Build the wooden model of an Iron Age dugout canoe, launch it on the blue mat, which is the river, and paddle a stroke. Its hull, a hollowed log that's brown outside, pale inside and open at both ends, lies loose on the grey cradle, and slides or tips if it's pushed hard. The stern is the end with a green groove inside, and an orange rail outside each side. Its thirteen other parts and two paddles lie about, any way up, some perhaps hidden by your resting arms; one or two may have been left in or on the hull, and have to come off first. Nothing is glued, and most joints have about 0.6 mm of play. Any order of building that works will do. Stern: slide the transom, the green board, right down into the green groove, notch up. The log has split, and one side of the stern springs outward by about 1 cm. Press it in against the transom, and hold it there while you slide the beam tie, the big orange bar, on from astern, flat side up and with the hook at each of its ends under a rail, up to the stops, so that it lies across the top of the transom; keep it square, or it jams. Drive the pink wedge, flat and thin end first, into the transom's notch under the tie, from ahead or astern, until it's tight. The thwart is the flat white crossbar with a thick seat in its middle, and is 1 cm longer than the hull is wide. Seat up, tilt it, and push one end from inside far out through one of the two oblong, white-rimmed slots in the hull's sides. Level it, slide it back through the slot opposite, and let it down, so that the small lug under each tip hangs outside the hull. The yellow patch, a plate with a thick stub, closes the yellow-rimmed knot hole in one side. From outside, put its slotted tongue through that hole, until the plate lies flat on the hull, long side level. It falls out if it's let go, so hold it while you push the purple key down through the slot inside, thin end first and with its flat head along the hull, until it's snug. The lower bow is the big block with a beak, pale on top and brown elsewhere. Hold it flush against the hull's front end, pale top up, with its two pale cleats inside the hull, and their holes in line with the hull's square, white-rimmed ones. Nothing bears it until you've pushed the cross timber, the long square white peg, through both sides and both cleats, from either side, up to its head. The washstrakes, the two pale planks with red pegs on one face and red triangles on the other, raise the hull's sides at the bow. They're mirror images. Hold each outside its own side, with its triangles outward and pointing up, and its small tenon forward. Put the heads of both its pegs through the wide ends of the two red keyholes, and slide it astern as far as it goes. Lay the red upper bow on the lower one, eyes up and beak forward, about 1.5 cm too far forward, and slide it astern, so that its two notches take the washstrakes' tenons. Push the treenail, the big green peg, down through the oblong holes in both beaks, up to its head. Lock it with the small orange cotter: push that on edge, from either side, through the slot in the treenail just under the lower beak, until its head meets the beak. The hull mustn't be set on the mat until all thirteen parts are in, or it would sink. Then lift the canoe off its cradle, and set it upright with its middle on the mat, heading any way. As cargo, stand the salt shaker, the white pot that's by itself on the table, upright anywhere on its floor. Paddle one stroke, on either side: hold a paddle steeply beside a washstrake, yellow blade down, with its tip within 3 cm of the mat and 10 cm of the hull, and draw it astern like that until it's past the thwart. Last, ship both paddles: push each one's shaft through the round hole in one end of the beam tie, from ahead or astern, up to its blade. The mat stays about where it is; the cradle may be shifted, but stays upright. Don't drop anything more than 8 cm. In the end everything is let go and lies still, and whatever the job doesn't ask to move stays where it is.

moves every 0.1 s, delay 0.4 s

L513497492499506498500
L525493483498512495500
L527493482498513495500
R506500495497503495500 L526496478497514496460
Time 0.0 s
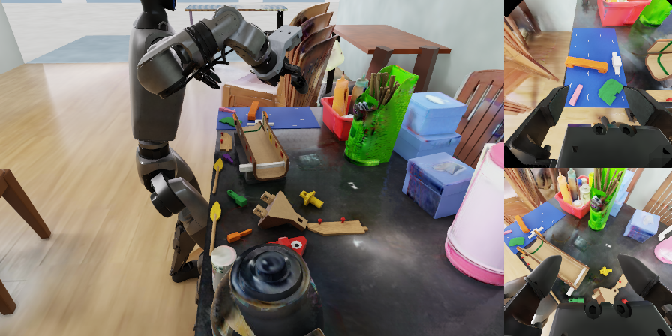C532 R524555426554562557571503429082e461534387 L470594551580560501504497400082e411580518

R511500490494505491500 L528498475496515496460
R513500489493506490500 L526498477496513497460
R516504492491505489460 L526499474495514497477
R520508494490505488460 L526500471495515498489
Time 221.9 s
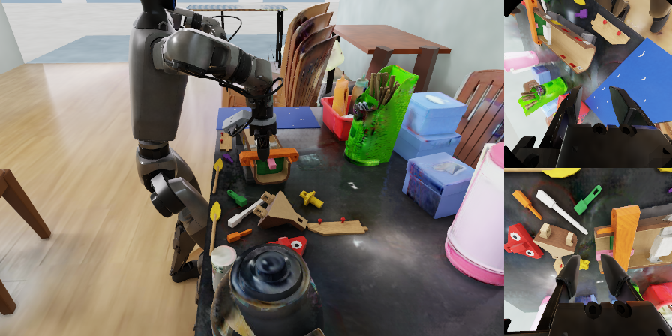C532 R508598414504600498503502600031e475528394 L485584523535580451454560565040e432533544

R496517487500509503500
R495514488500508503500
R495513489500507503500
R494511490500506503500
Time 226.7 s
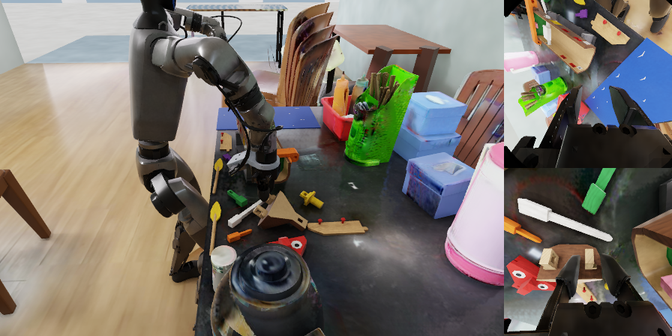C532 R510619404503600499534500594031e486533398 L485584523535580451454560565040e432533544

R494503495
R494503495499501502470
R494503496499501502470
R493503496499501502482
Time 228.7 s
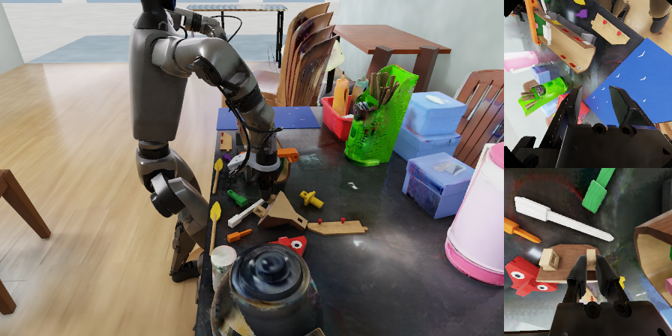C532 R510619403503600499534500594012e485533398 L485584523535580451454560565040e432533544

R492475508499491502490
R493476510499489501490
R492472513499487500490
R493467515499485499490
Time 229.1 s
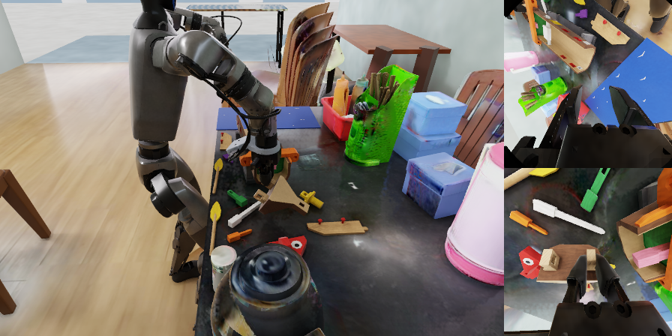C532 R510607405504600500531499595011e478529395 L485584523535580451454560565040e432533544

R491467519499483499490
R490467523500480499490
R492475518500485499490
R491476519500483499490e498493502
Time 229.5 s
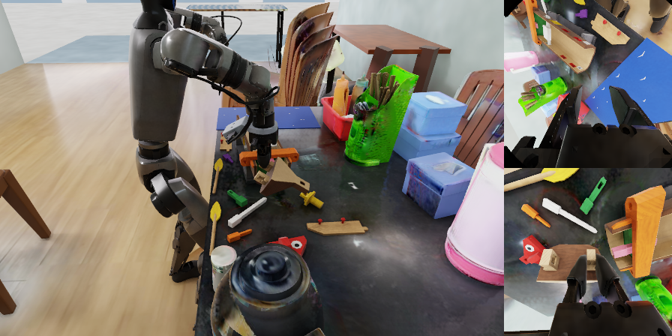C532 R508597409505600499518500598011e473528393 L485584523535580451454560565040e432533544

R490475521500481499490e499492502
R490472526501477498490
R492471529502476496490
R489477528501477498490
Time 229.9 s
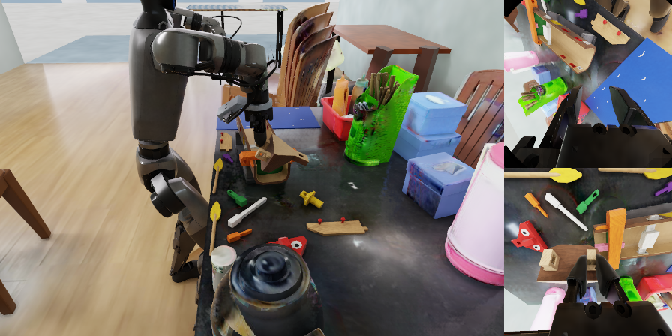C532 R506587415508600499498501600011e469527392 L485584523535580451454560565040e432533544

R488480528500477498490
R487483528500477498490
R487484528500477498490
R487487528500477499490
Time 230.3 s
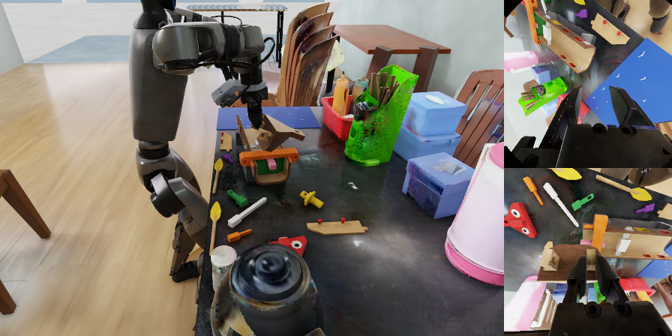C532 R503578423511599502472502596011e470525393 L485584523535580451454560565040e432533544

R487489528501477499490
R487492527501477498490 L502498493495495503500
R487494527500477498490 L505496486490490507500
R487498527500477499490 L508495481487487511500
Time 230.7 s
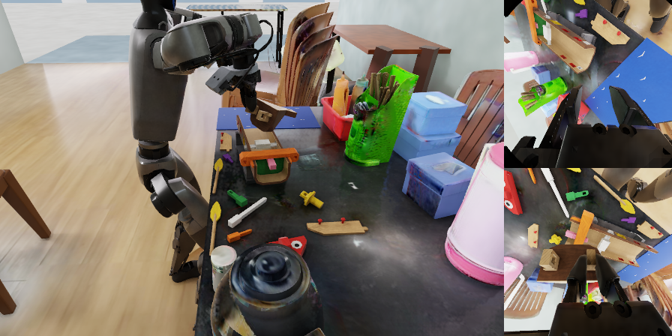C532 R500572432514599504447504585011e474525394 L485584523535580451454560565040e432533544

R488500528500478499490 L509495479486487513500
R489503527500479498490 L509495481487487515500
R489505529499479498490 L508496482488487516500
R490510529499479498490 L508496483489488517500
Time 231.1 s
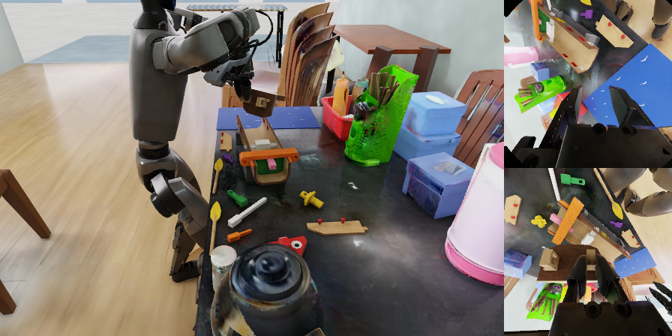C532 R496569442516598509425506566011e481526398 L486583521535578449446562558040e432533544

R492513530499479497490 L507497483489488517500
R493519530500480497490 L507497484489489517500
R493524531500480497490 L506497486490490517500
R496519522500487498490 L505497490493493512500
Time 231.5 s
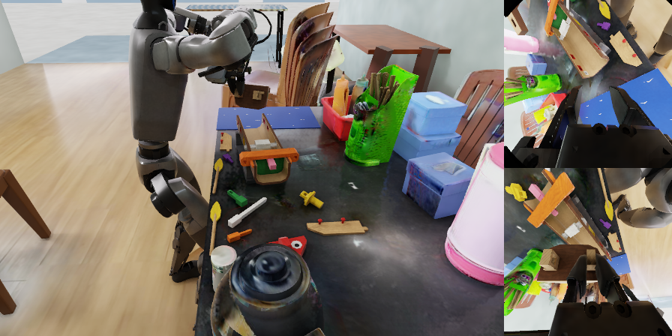C532 R491570452514598513409507542011e491527405 L489582515529576442429557540040e436533544

R499520519500491498490e510507523 L505497493495494510500
R501520516500493498490e507507520 L504498495496495508500
R499523517499492498490 L504498494496496508500
R500520514499494498490 L503498496496496506500
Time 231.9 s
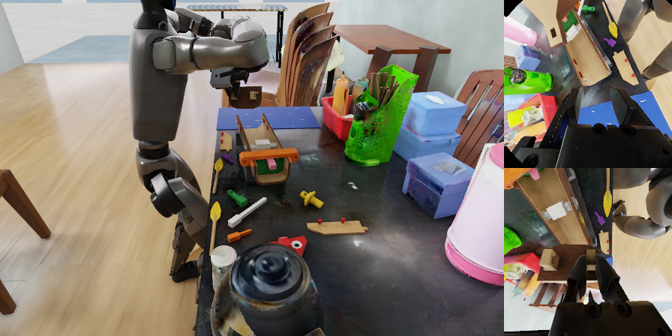C532 R488576463513598517402510516011e501531417 L490582509521574436414545525040e441534543

R500516512499495499490 L503497496497497505500
R501511508500497499490 L503497497498498503500
R501506504 L503498495496497507500
R501503501 L504497493495495509500
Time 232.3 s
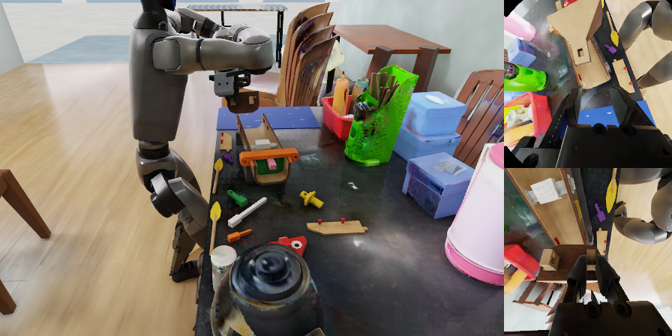C532 R487583469513597519401512505011e504535425 L491582507517573434409537517040e443534543

L505497492494494511500
Re500495500 L505498492494494511500e507506498
Re500495500 L505498492494494512500e508507498
L506497492493494511500
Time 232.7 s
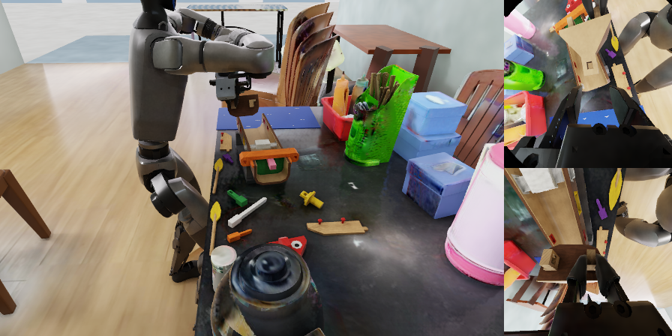C532 R487586472513597519401513502011e505538428 L492581506514571431406531513040e444535542

L506495495496496507500
L503497498498498503500
L502497500
L501497499
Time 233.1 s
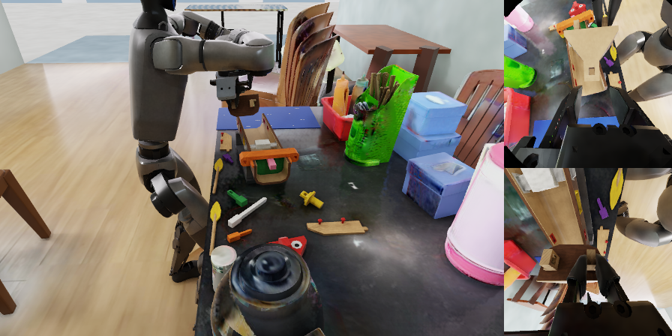C532 R487586472513597519401513502011e505537428 L493582503509568427402518504040e447536542

L501497499
L502497499
L502497500
L502497499
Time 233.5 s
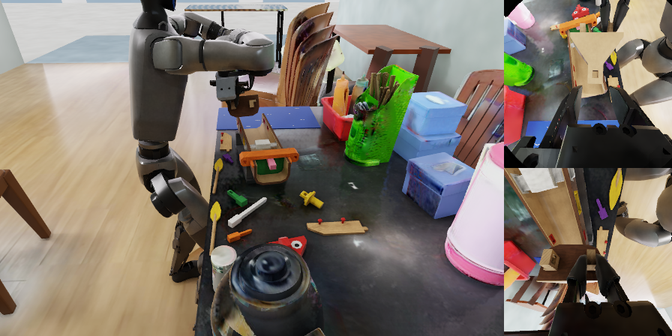C532 R487587472513597519401513502011e505537428 L494582502508567426401513501040e448537541

L501497499
L501497499
L501497499
L501497499
L501497499
L501497499
L501497499
L501497499
L501497499
L501497500
L502497500
L502497500
L502497499
L501497499
L501497499
L501497499
L502497500
L502498500
L501498500
L501498499
L501502495
L501507491500500501500
L501510488
L500513488500501502500
L500510492
L500509493
L501508495
L500509494
L500507495
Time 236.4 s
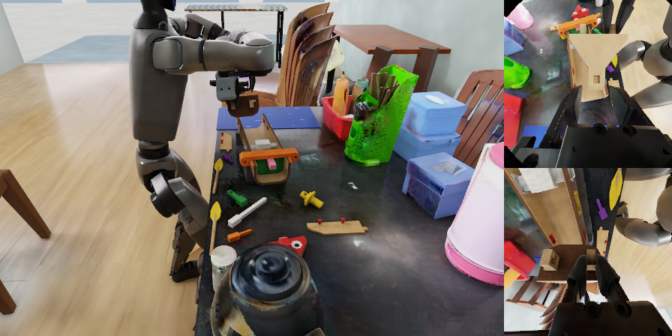C532 R487587472513597519401513502011e505537428 L494584498507566425401512501040e450538540

L499507495
L499507494
L499506496
L500505497
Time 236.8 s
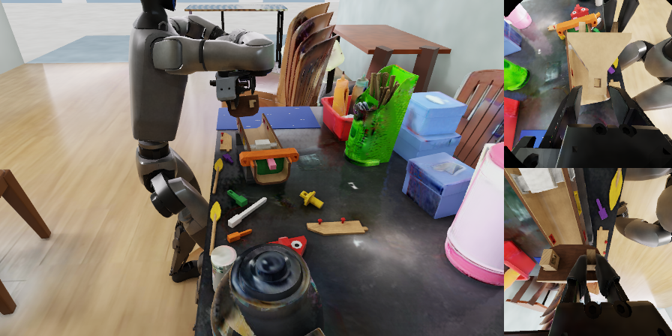C532 R487587472513597519401513502011e505537428 L495586496507566425401512501040e451539540

L499505498
L499504498
L499503499
L499502499
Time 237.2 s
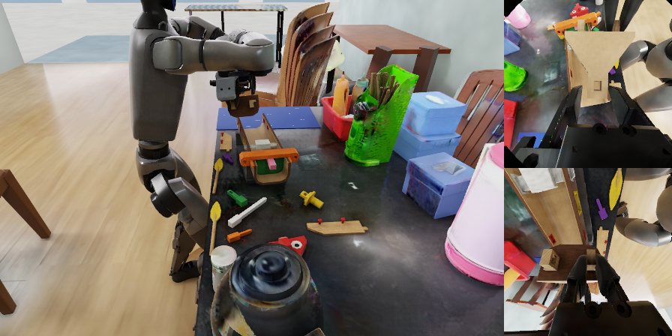C532 R487587472513597519401513502011e505537428 L495587494507566425401512501040e452540540

L499502500
L499502500500501500460
L499501500500501500460
L500501500500501500473
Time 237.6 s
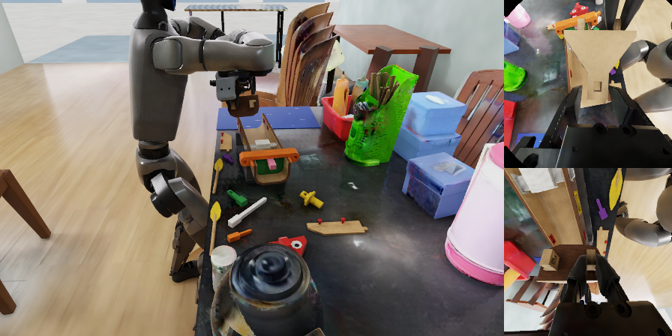C532 R487587472513597519401513502011e505537428 L495588494507566425401511501040e452540539

L500501499500501500473
L500501499500501500473
hold
hold
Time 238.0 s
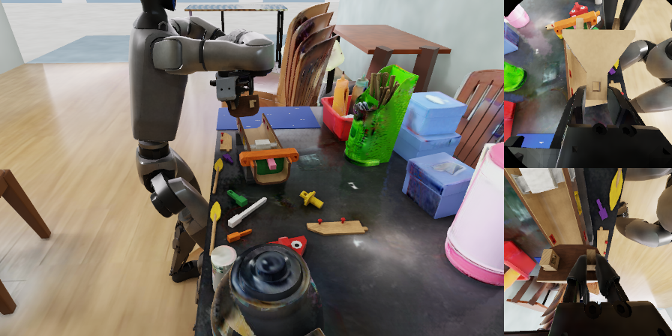C532 R487587472513597519401513502011e505537428 L494588494507566425401511501028e453540539

hold
hold
R500499500500500500514
R500499500500500500510
R500499500500500500507
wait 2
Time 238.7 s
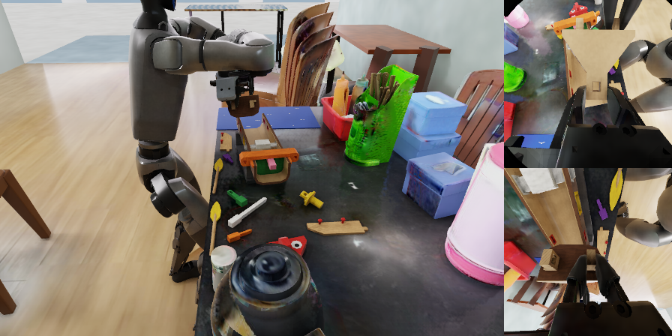C532 R487587472513597519401513502012e505537428 L495588494506566425401511502028e453541539

hold
R499490498
R497481496
R494474494
R493474493
R494476488500506507500
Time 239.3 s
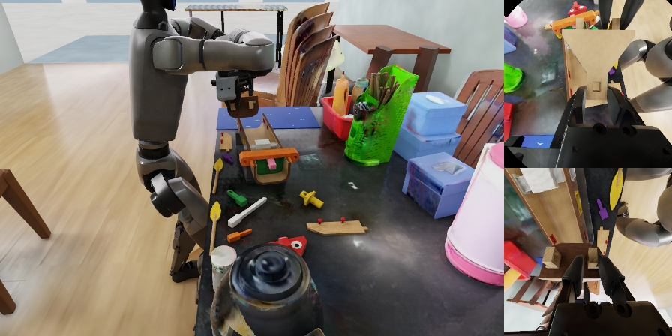C532 R488586472514597519401514502020e504536428 L494589494505566425401511502028e453541539

R494479484500512512500
R493477471501517515517
R491474462502518515517
R493483459501518514510
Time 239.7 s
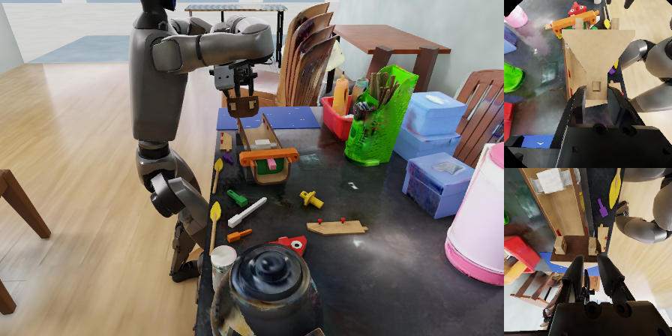C532 R487577470515597520401515502020e502529425 L494589494506566425401511502028e453541539

R492494464499517515500
R494504468498517514500
R496508470497519514500
R496511473497519512500
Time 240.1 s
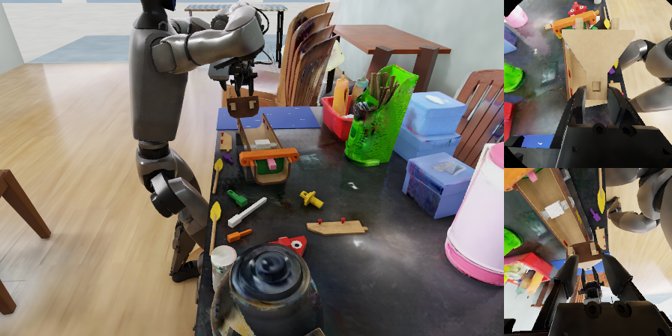C532 R487569460507598520403502524035e496525412 L494589494506566425401511502028e453541539

R498512476497520511500
R500515476496520510500
R500517475495520510500
R501521473493520510500
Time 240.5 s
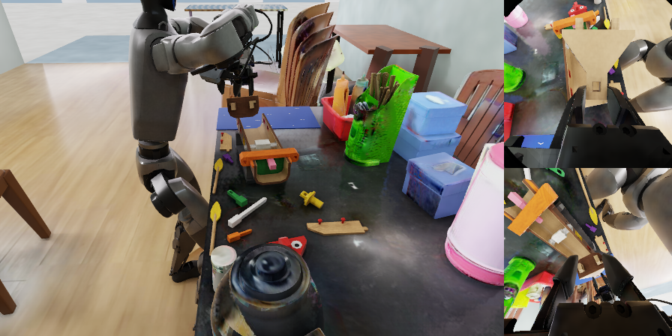C532 R486569448498598518411490545036e485525400 L494589494506566425401511502028e453541539

R500524471491520510500
R500528469489518512500
R500531468489517512500
R500523477492511509500
